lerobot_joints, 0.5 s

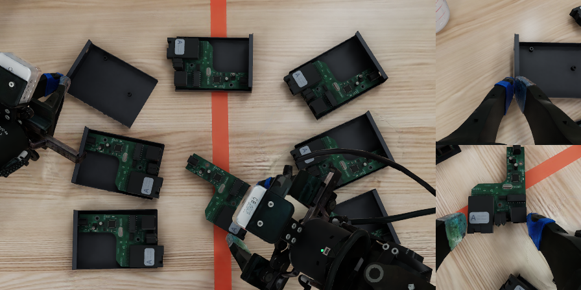R joints 9 40 -68 85 24 2 -8, 189 -32 31, 36 60 -71, 86 -51 1, 59. L joints -19 -34 47 44 -32 -19 -14, 348 185 26, 72 -41 -56, -50 -86 0, 1. Camera 152 -7 705, 17 1 -99, -1 -100 -1
{"right_j1.pos": 8.6, "right_j2.pos": 39.7, "right_j3.pos": -68.4, "right_j4.pos": 85.2, "right_j5.pos": 23.6, "right_j6.pos": 2.2, "right_j7.pos": -7.9, "right_grip.pos": 64, "left_j1.pos": -18.6, "left_j2.pos": -33.5, "left_j3.pos": 46.7, "left_j4.pos": 43.8, "left_j5.pos": -32.5, "left_j6.pos": -19.4, "left_j7.pos": -14.3, "left_grip.pos": 1}

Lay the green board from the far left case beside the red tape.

{"right_j1.pos": 7.0, "right_j2.pos": 38.0, "right_j3.pos": -67.0, "right_j4.pos": 82.0, "right_j5.pos": 21.6, "right_j6.pos": 3.5, "right_j7.pos": -6.2, "right_grip.pos": 79, "left_j1.pos": -18.4, "left_j2.pos": -33.6, "left_j3.pos": 46.7, "left_j4.pos": 44.1, "left_j5.pos": -32.6, "left_j6.pos": -19.2, "left_j7.pos": -13.6, "left_grip.pos": 0}
